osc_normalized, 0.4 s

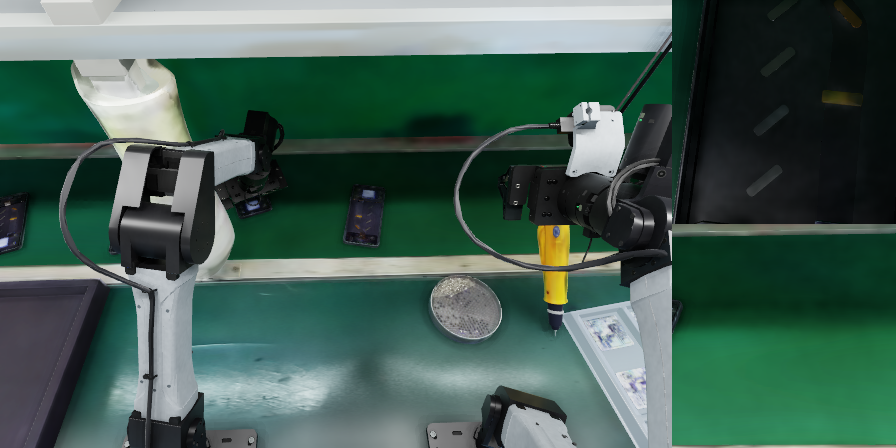R 271 -273 305, 83 1 -56, 0 -100 -1, 98. L 520 194 34, 46 26 -85, 47 -88 -2, 98. Camera -84 13 677, 62 -2 -79, -3 -100 0

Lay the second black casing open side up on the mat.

[0.000, 0.000, 0.000, 0.000, 0.000, 0.000, -1.00, 0.000, 0.008, -0.064, 0.007, -0.018, 0.004, -0.99]
